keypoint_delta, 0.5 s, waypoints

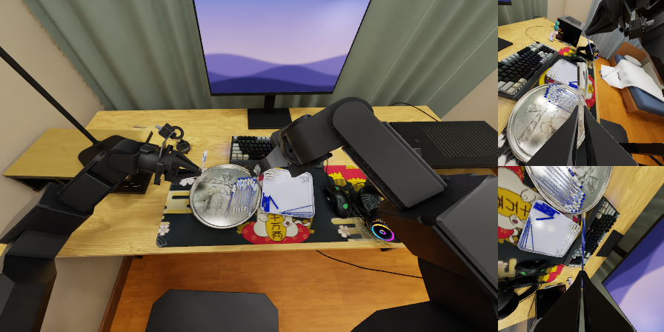R 95 351 287, -1 85 52, -45 -47 76, 2. L -140 396 267, 93 38 -3, 12 -37 -92, 7. Base. Camera 594, 0 81 58, 100 0 0

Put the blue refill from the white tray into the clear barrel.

R437424488467438575450424558 L500500500499502506501497493 B500500500
